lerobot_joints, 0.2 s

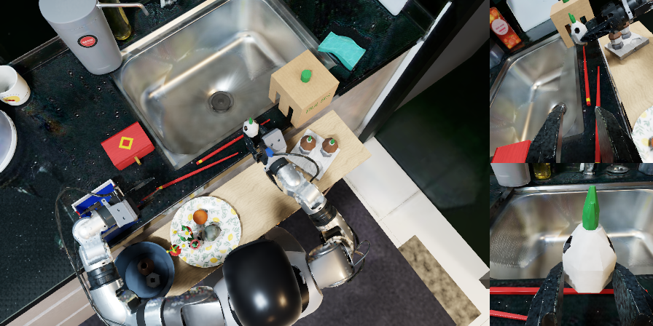R joints -16 -21 8 -26 35 38 -15, 380 -106 76, 96 24 -13, 25 -97 0, 38. L joints -30 73 -8 12 -50 -7 -76, 300 167 144, 34 -92 -20, -87 -23 -44, 26. Camera 4 45 1070, 29 -10 -95, -33 -95 0
{"right_j1.pos": -15.7, "right_j2.pos": -20.6, "right_j3.pos": 7.6, "right_j4.pos": -26.4, "right_j5.pos": 35.3, "right_j6.pos": 37.7, "right_j7.pos": -15.2, "right_grip.pos": 49, "left_j1.pos": -29.7, "left_j2.pos": 72.7, "left_j3.pos": -7.7, "left_j4.pos": 11.9, "left_j5.pos": -49.5, "left_j6.pos": -6.7, "left_j7.pos": -76.0, "left_grip.pos": 34}

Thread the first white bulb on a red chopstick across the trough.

{"right_j1.pos": -15.7, "right_j2.pos": -20.6, "right_j3.pos": 7.6, "right_j4.pos": -26.4, "right_j5.pos": 35.3, "right_j6.pos": 37.7, "right_j7.pos": -15.2, "right_grip.pos": 0, "left_j1.pos": -47.9, "left_j2.pos": 69.9, "left_j3.pos": -20.4, "left_j4.pos": 15.2, "left_j5.pos": -39.9, "left_j6.pos": 5.4, "left_j7.pos": -79.2, "left_grip.pos": 33}
